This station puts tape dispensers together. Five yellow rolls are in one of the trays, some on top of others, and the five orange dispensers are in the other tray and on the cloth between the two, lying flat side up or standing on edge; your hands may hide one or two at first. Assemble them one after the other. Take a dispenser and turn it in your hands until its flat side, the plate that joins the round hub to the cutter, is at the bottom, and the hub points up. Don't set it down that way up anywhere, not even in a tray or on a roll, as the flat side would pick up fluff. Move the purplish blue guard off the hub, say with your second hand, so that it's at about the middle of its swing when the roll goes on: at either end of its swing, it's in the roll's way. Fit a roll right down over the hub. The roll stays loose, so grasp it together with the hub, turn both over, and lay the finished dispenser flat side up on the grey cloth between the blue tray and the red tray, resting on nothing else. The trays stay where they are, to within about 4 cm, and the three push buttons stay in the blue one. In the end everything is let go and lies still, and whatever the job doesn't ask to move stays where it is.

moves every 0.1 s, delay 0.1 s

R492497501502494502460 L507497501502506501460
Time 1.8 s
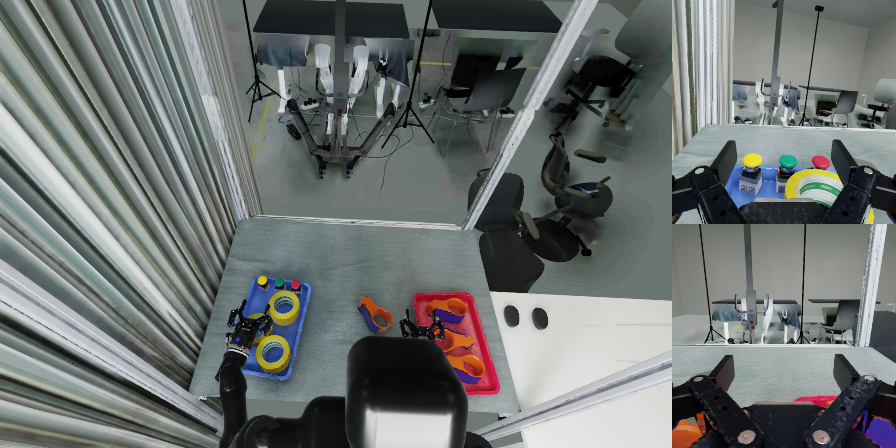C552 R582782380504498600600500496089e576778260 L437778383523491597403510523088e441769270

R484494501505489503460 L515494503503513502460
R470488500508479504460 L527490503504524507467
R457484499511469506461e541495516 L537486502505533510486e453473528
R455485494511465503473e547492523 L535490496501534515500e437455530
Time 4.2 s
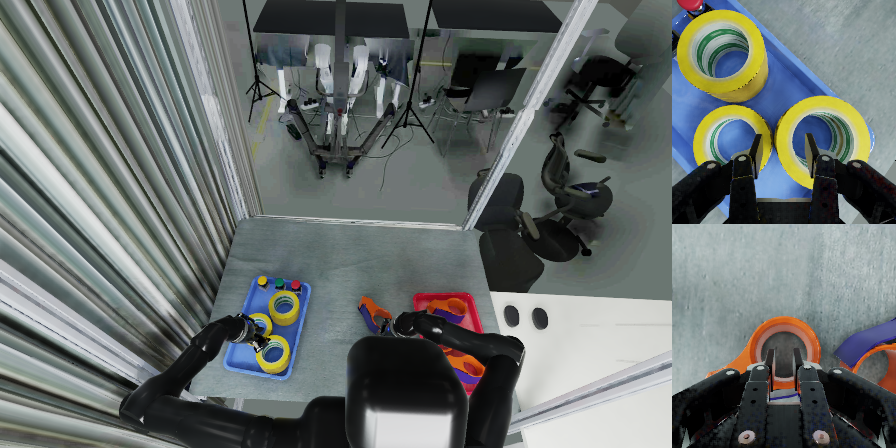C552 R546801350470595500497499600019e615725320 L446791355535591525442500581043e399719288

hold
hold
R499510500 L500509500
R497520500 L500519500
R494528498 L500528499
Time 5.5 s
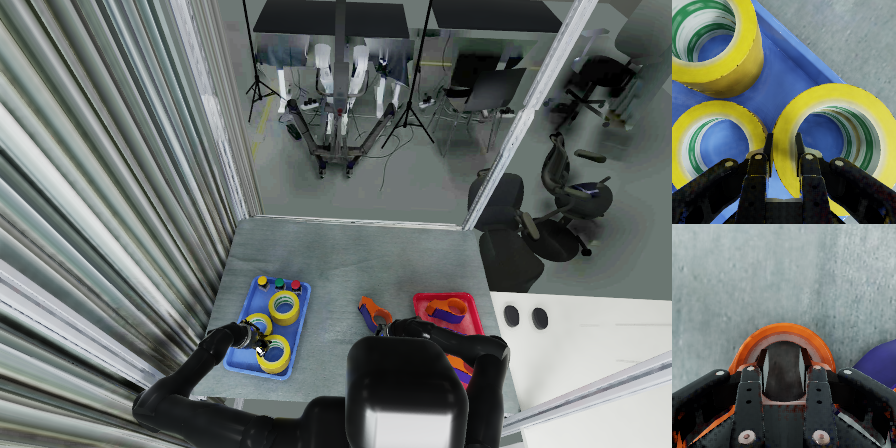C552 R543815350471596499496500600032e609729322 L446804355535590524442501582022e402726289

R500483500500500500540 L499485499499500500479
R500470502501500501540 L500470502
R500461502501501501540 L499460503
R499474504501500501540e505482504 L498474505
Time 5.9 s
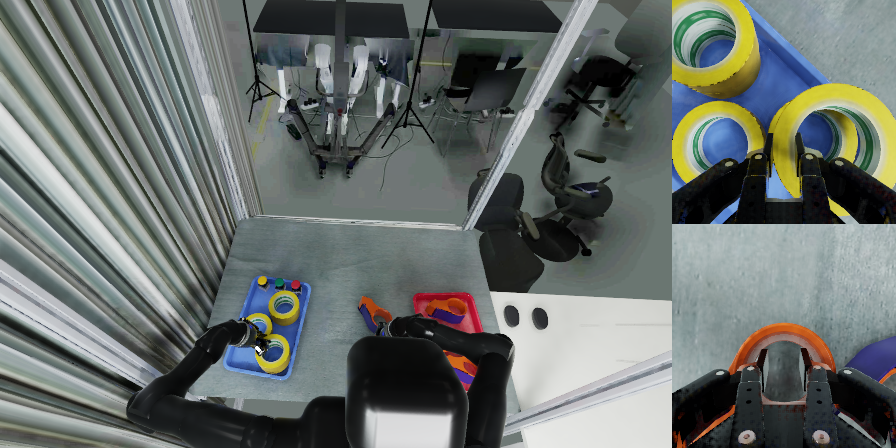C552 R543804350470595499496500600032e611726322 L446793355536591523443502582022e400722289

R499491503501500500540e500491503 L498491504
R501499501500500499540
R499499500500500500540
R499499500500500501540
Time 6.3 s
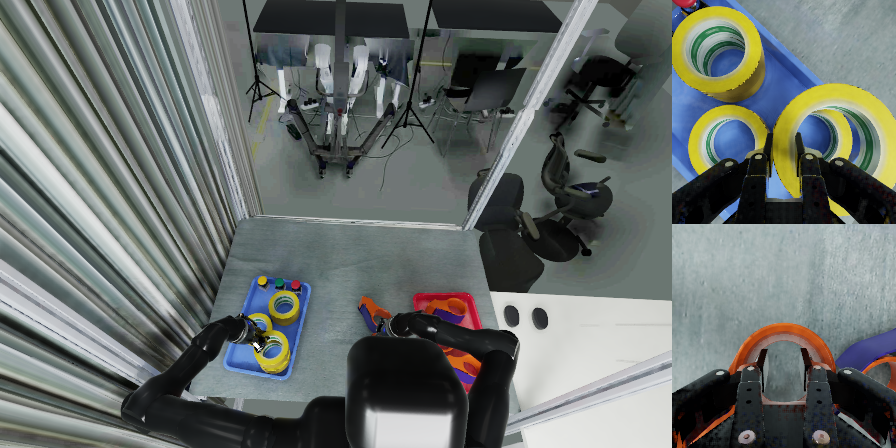C552 R543802350471596500497499600032e612723323 L446792355535591523443501582022e400720288

R499500500500500501540
R499500499500500500540
R500500499500500500540
R500500500499500500540
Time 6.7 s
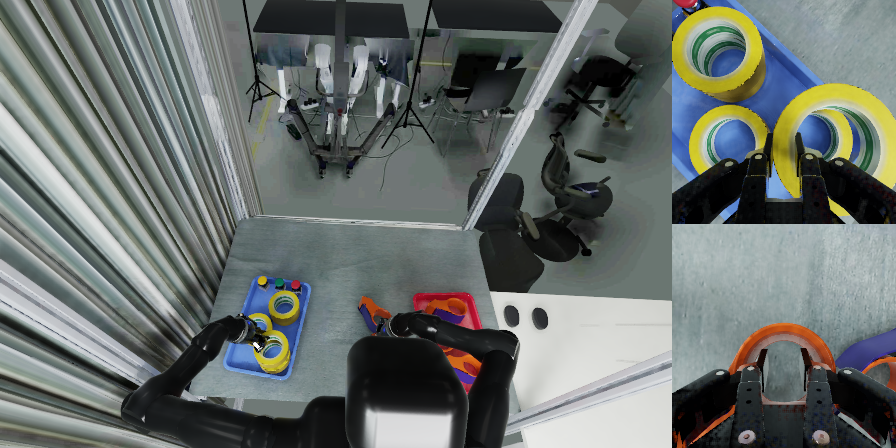C552 R543802350471596500497499600032e612723323 L446792355535591524443501582022e400720288

R500500500499500500540
R499500500500500500540
R499499500500500500540
R499499500500499500540
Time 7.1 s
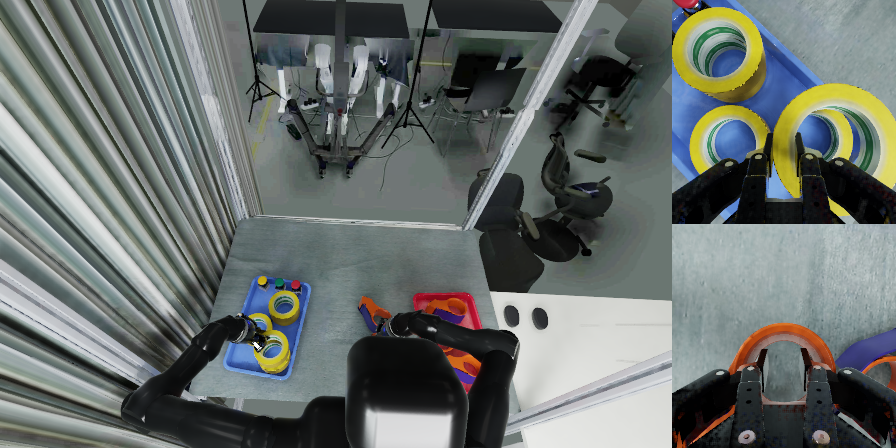C552 R543802350471596499497500600032e612722323 L446792355535591524442501582022e400720289

R499490500500500501540 L503495501
R499482499499500501540 L506489502
R496472499494504504540 L511482503500501499490
R493467498490508506540 L513478504
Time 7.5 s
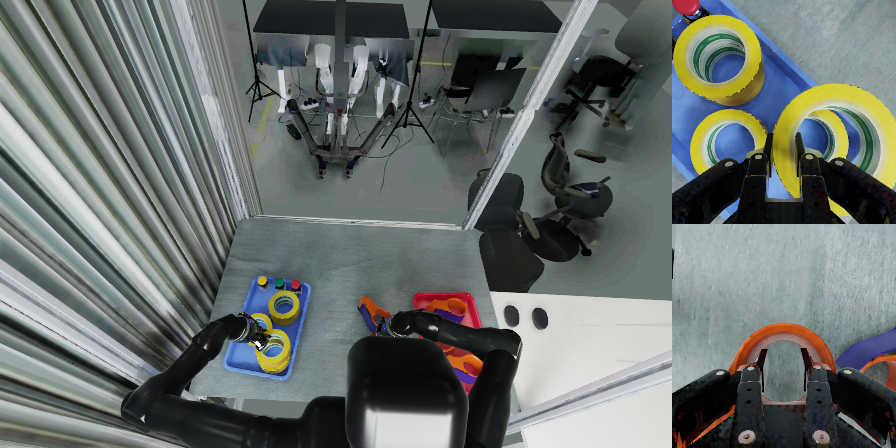C552 R542796349468595495499505600032e613720323 L449788355536591523443502582022e400719289

R492472497484512509540 L516472505501502498490
R489480495479515511540 L519467506501502497490
R490484496476516511540 L520465507500502498490
R489484494475515511540 L522463507500502498490
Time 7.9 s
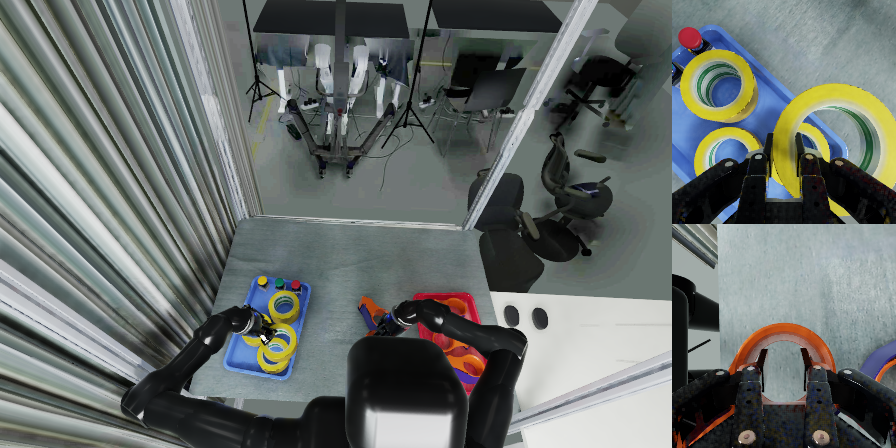C552 R537785346448581474518540590032e615719323 L457774357539590520445505583022e400717293

R489483495475515510540 L524462508501502497490
R489483494474514510540 L523462508501503497490
R490482495474513510540 L523463507501503497490
R489482495473513510540e500520494 L524463508501502497490
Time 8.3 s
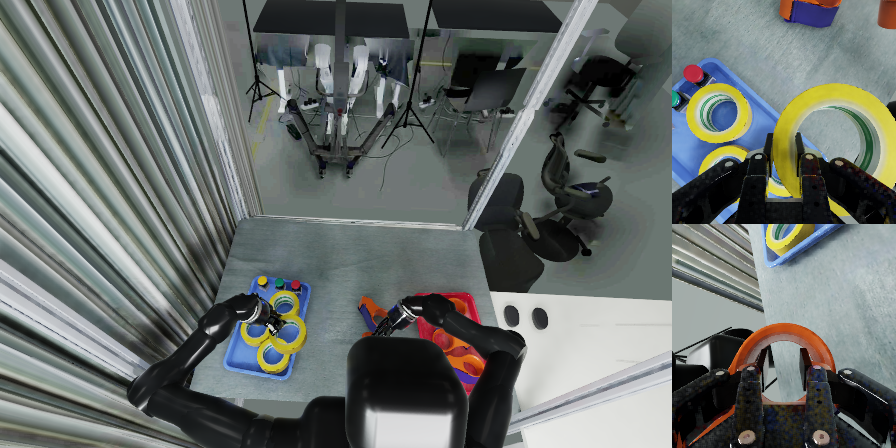C552 R533777344430558459525574562032e614723321 L467759359543588519447508585022e403716299

R489481496473512510540e499523492 L524463507500502498490
R490481496472511510540 L524462507501502498490
R491480498472510510540 L524461508501503497490
R491480498472510510540 L524462507501503497490
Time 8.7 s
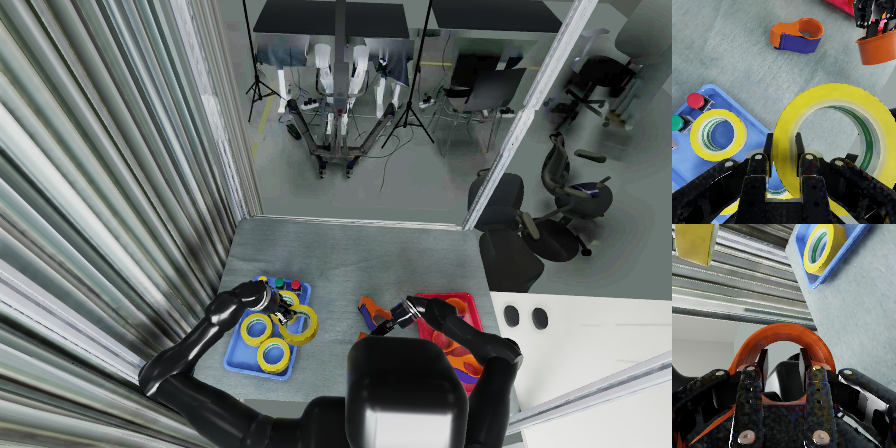C552 R529769342417531454519594528032e614729319 L475746360546587516450510586022e406715306

R492480499471509510540 L524462508501502497490
R493479499471508510540 L524462508500502497490
R494479501472507511540e499522488 L522463508500502497490
R495478501472506512540e499524486 L522464507501502497490e511477520
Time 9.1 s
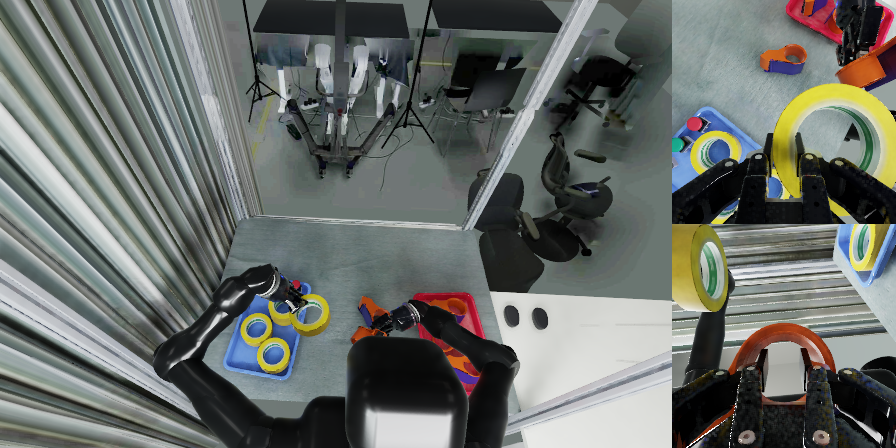C552 R526758342409492460501598479032e613736316 L486729362550585514453513587022e412710316

R496478503471506513540 L519469506e509474515
R497478502471505514540 L515473506501501499490
R497478503472504514540 L512480505
R498479504472504514540 L510485504
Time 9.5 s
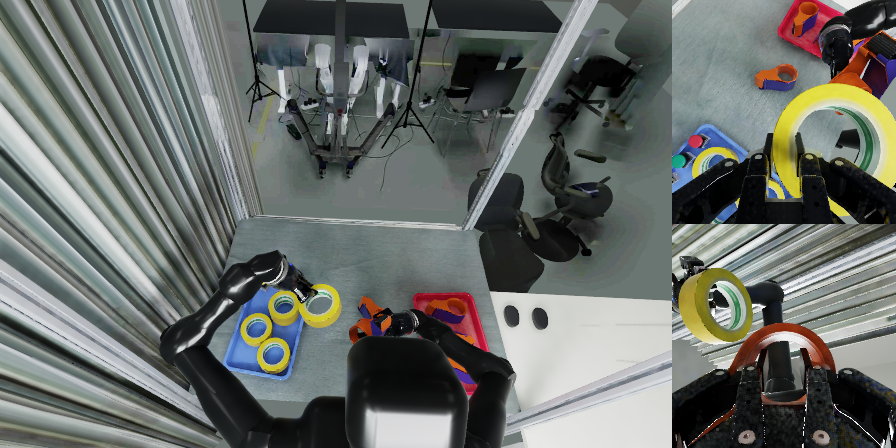C552 R525749344411462475481582446032e613743311 L491720364552584514455514588022e416703320

R500479506472504515540 L505493502e500483500
R501481506473503516540 L502498501e496483496
R502482507474503517540e495524480 L496500502
R503481507474503518540e495525477 L499500502
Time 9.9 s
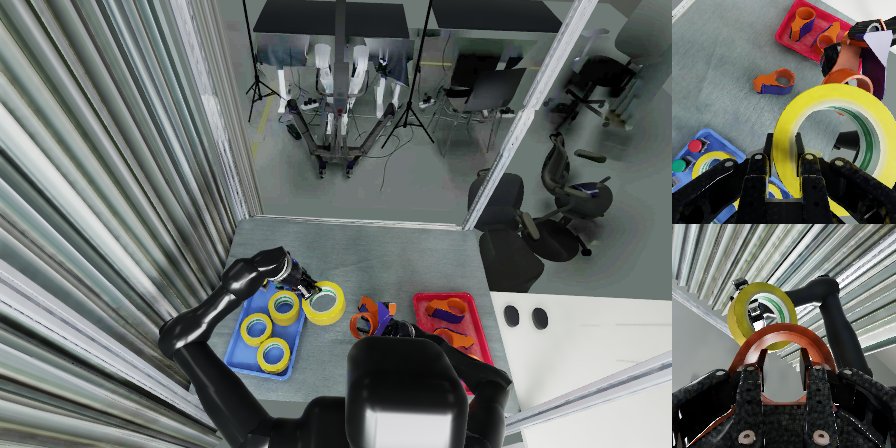C552 R525740347423436499461547421032e612750305 L493718364552584514455513588022e416699321

R505483508474503519540
R505485508476503518540 Le497491496
R504490505483502513540 Le496489496
R503493503489501509540 L497499502
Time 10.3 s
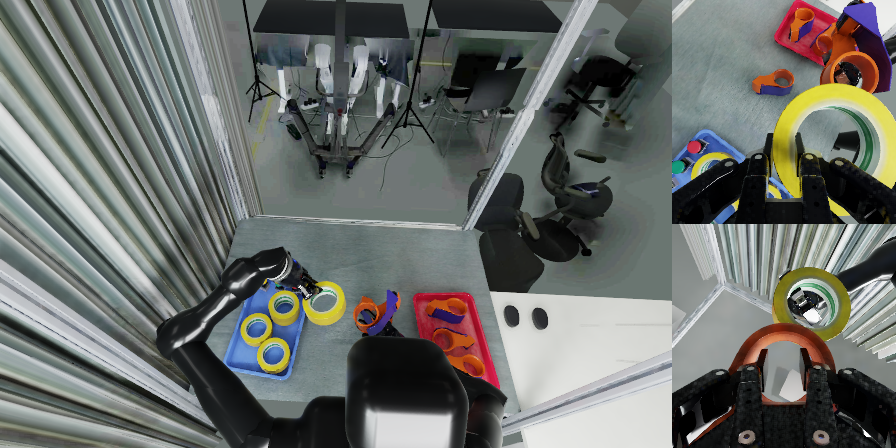C552 R527734351442423525451508413032e610757299 L493718364552584513455514588022e416697321

R501496502495501504540 L498500501
R500498500499501501540
R501500501500501500540
R501500501500501500540
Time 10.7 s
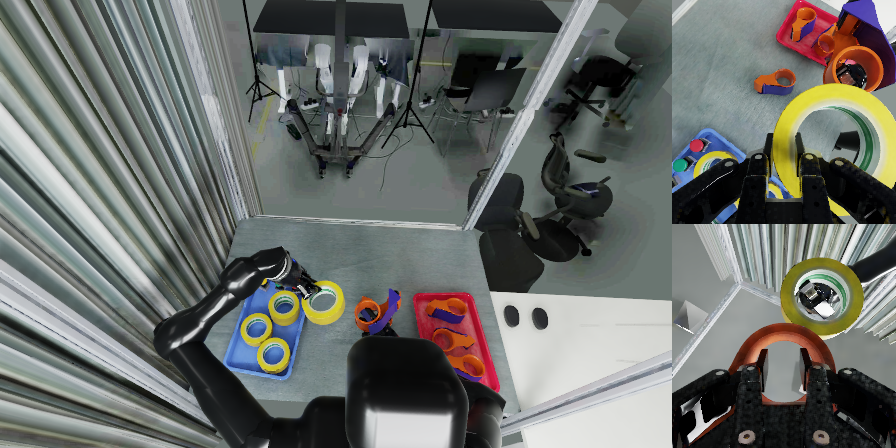C552 R527733351445422529450503413032e609758297 L493717364552584514455513588022e415696320

R500500501500500500540
R500500501500500500540
R500500501500501500540
R500499501500501500540
R500499500500500500540
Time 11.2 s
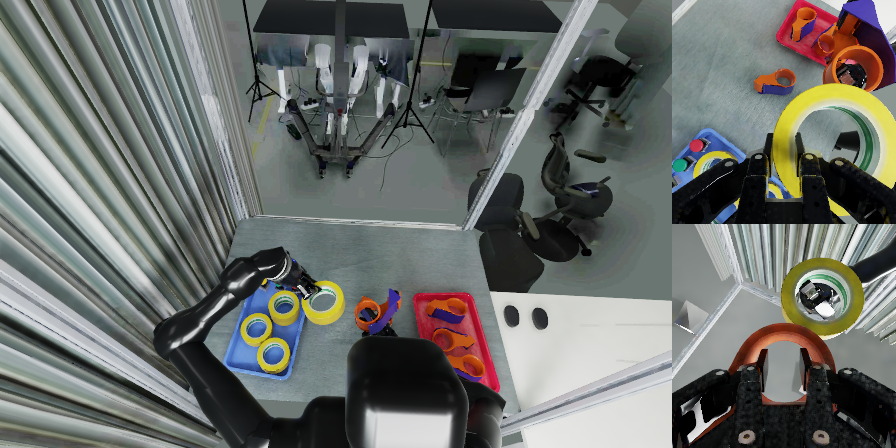C552 R527733351445422529450503414032e609758297 L493718364552584514455514588022e415696320

R501499500500500501540
R501500501500500501540
R500500501500500500540
R500500501500501500540
R501499500500501500540
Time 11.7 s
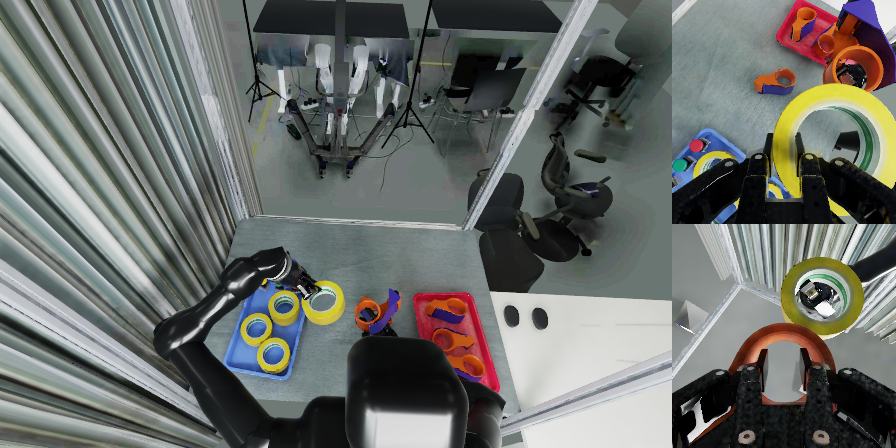C552 R527733351445422529450503413032e609758297 L493718364552584514455514588022e415696320

R501499500500500500540
R500500501500500500540
R500500501500500500540
R501500501500500500540
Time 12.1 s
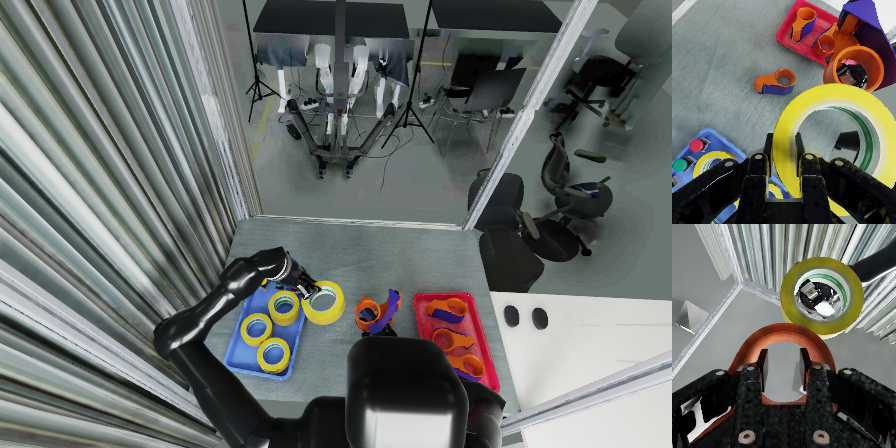C552 R527733351445422529450503413032e609758297 L493718364552584514455514588022e415696320

R501499501500501500540
R500499501500501500540
R500500501500500500540
R501500501500500500540
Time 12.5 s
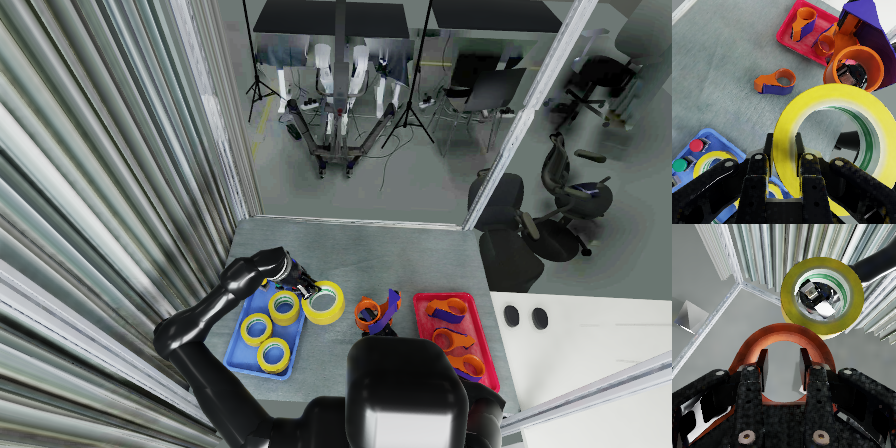C552 R527733351445422529450503413032e609758297 L493718364552584514455514588022e415696320

R501500501500500500540
R501499500500500500540
R501499501500501500540
R500499501500501500540
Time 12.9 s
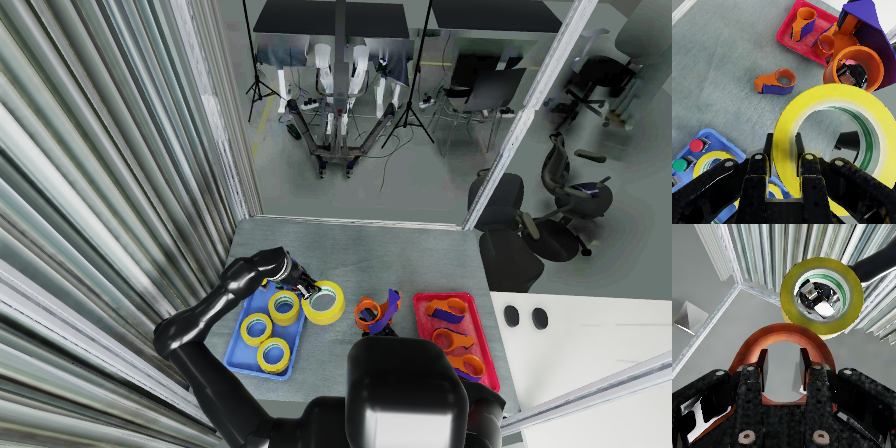C552 R527733351445422529450503413032e609758297 L493718364552584514455514588022e416696320

R500500501500500500540
R501500501500500501540 L514497501502500500490
R501499501500500501540 L528494502505500501490
R500499500500500500540 L549488501510500503490
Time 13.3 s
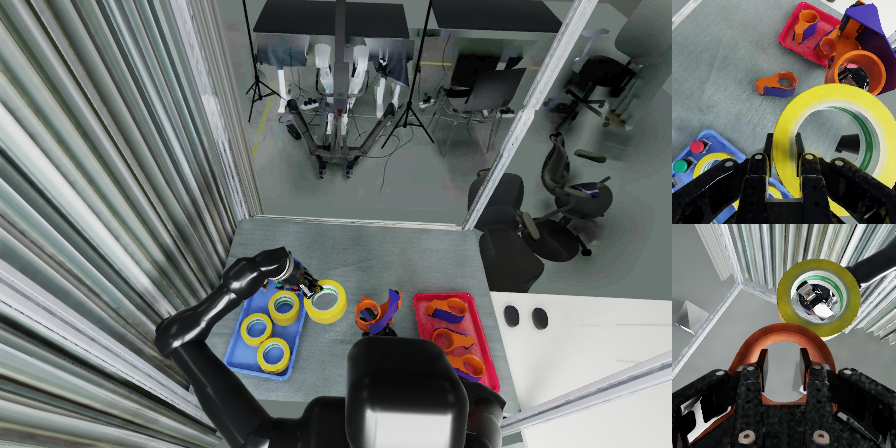C552 R528733351445422529450502413032e609758297 L497717365552584517453511588022e420695324

R500499500500501500540 L562484503513499504490
R500500501500501500540 L557491499511501504490
R500500501500500500540 L544499498508502503490
R500500501500500500540 L524506498504501502490
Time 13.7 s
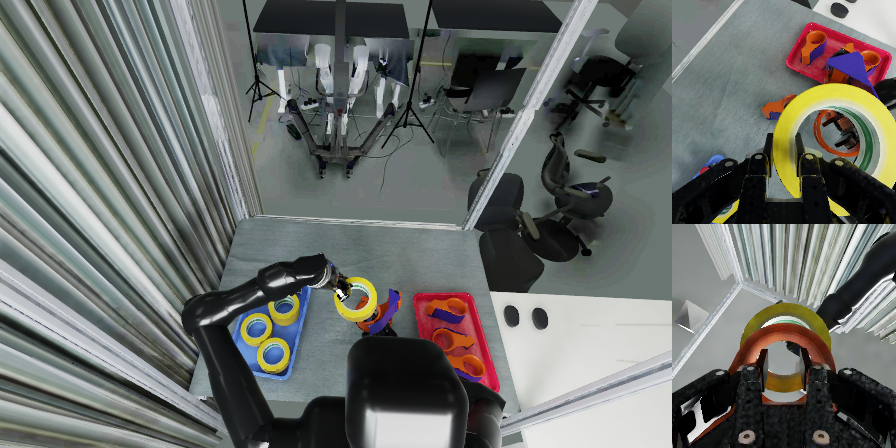C552 R527733351445422529450502413032e609758297 L519715365547583531451495587022e432691332

R500500501500500500540 L510509497
R500500501500500500540 L506506491
R500499500500500500540 L509504484
R500499500500501500540 L510502481
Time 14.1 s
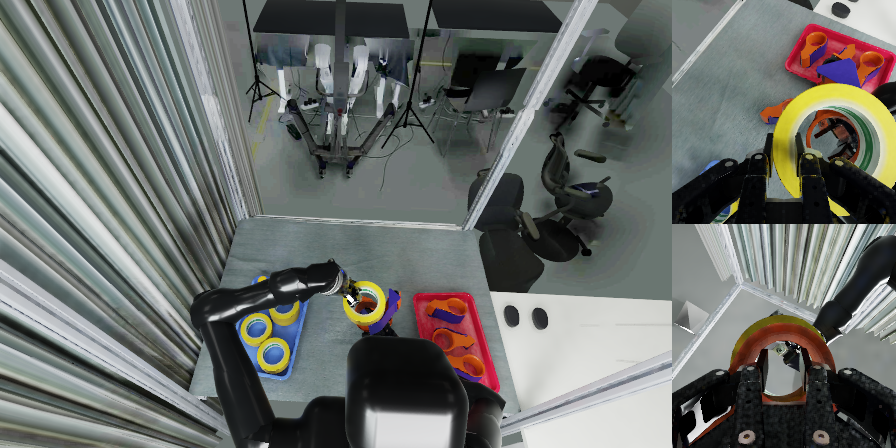C552 R527733351445422529450502413032e609758297 L522717362547583531451495587022e435691334

R500499500500501500540 L509502481
R501500501500500500540 L505503490
R501500501500500500540 L502504499
R501500501500500500540 L500504505
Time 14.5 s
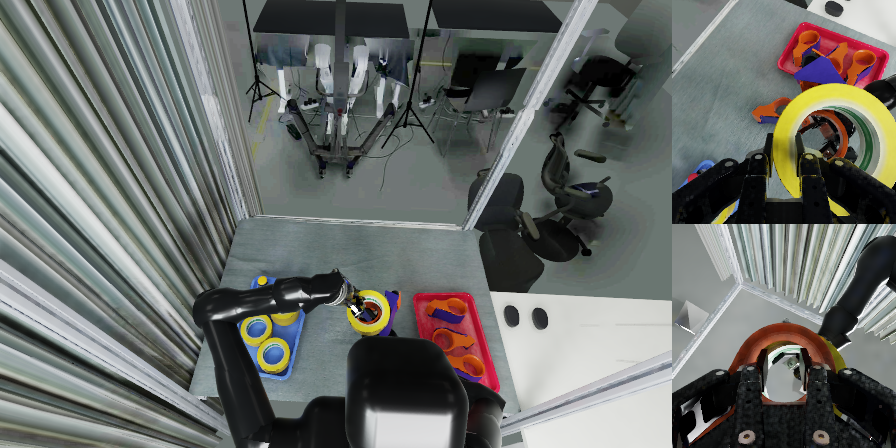C552 R527733351445422529450502413032e609759297 L524718358547582531452494587022e436691335

R501500501500501500540 L499503507
R501500501501501500540 L498502508e498498499
R501500501500500500540 L498502509
R500500501500500500540 L498503506499500499490
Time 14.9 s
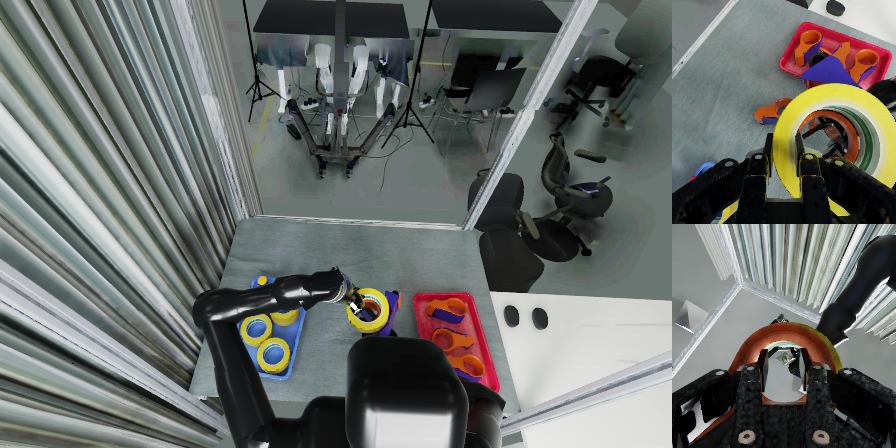C552 R527733351445422529450503413032e609758297 L523720361547583531452495588022e435692334

R500499501500500500540 L500504502497501499490
R500499500501500500540 L500507502494501498490
R500499500501500500540 L501509502492501497490
R500499500500500500540 L502510502491501497490
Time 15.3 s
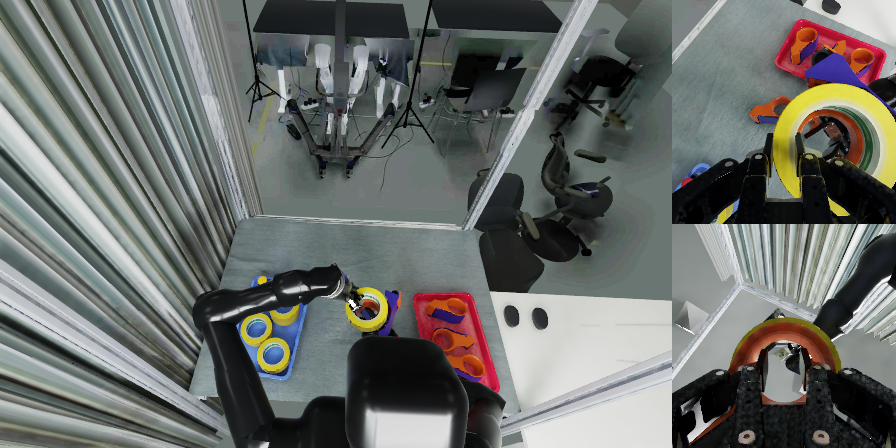C552 R527733351445422529450503413032e609758297 L523723362550584524454503589022e435694334

R500499500500500501540 L502510501491501497490
R501499500500500501540 L503510499493501497490
R500499500500500500540 L503510498495501498490
R500499500500501500540 L503505498497501499490
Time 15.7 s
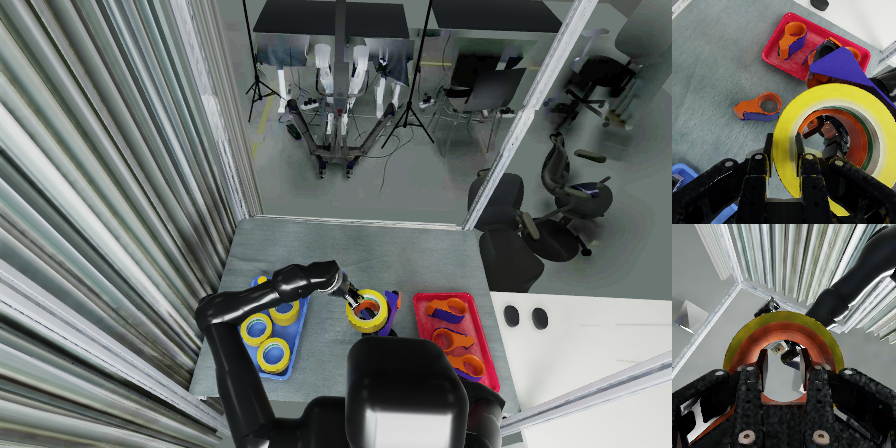C552 R527733351445421529450503413032e609758297 L524727362552584514455513588022e435698335

R501500500500501500540 L502501499
R501500501500500500540
R501500501500500500540
R501500501500500500540
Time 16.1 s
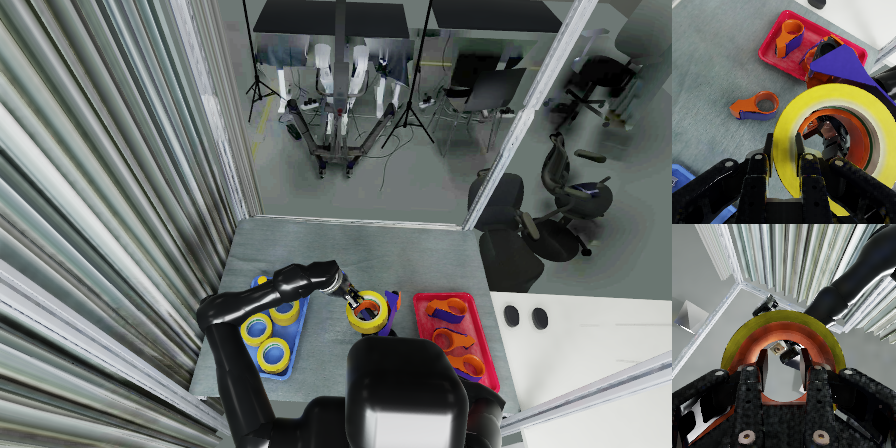C552 R527733351445422529450503413032e609759297 L524728362552584513455514588022e435699335

R501499501500500500540
R501499501500501500540
R500499501500501500540
R500500501500500500540
R501500501500500500540
R501500501500501500540
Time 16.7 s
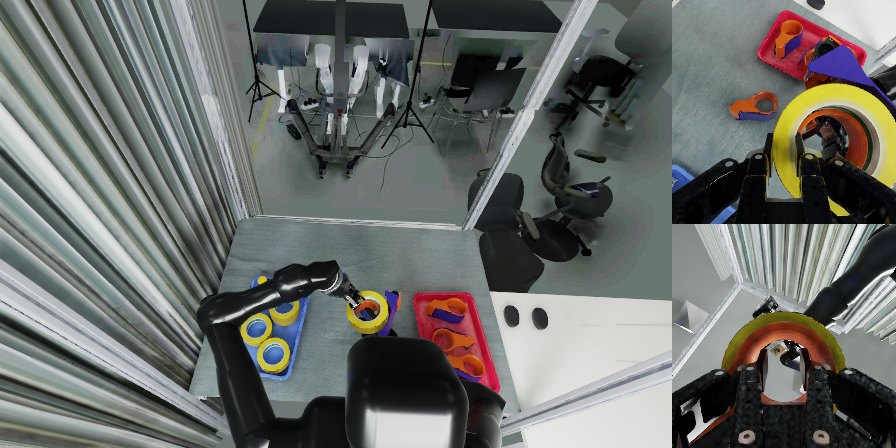C552 R527733351445422529450503413032e609758297 L524728362553584513455514588022e436699335

R501499500500501500540
R500499500500500500540
R501500501500500500540
R501500501500500500540
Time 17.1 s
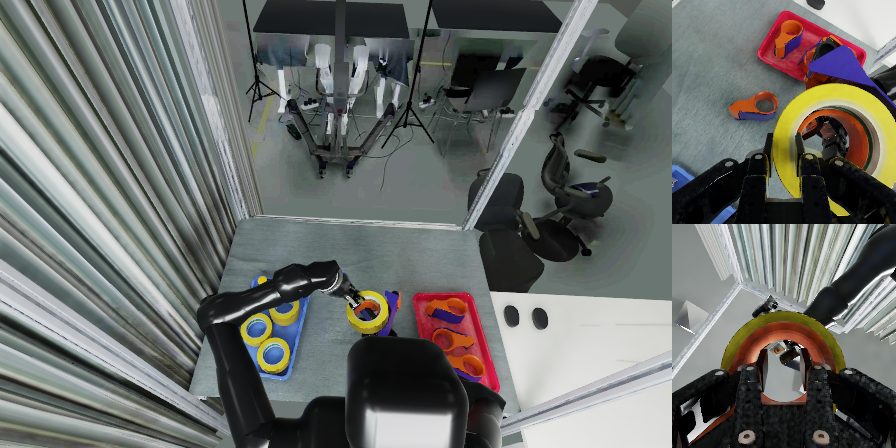C552 R527733351445422529450503413032e609758297 L524728362553584513455514588022e436699335

R501500501500500500540
R501500501500501500540
R501500501500501500540 L500501500500500500526
R500500501500500500540 L500502500500500500526
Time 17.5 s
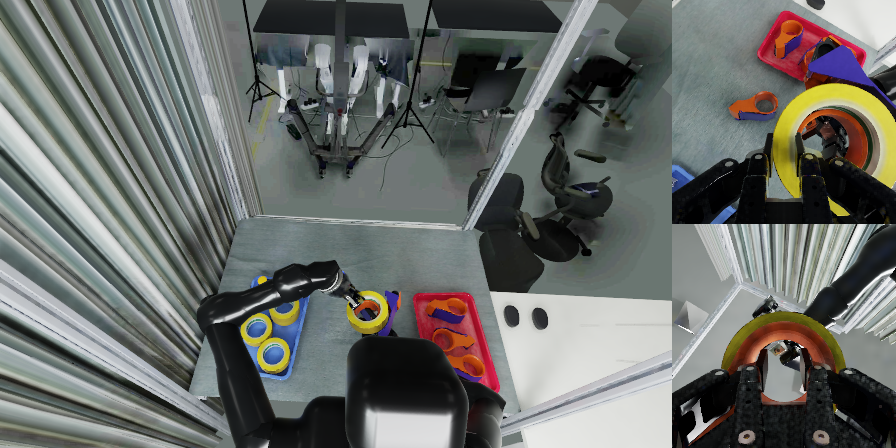C552 R527733351445422529450503413032e609758297 L524728362553584513455514588025e436699335

R500499501500500500540 L502510499499499500521
R501498500501500501540 L504519498499498499505
R501498500501500501540 L505524497499497500500
R500499501500500500540 L504524497498497500500
